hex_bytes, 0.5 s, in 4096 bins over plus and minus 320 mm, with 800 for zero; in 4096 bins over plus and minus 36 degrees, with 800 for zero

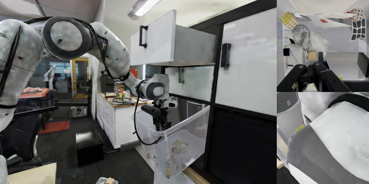R 141 345 661, 5 100 3, -47 0 88, 58. Camera 521, 0 15 99, 100 -2 0

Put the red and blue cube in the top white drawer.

83E876A244CEA888E6826
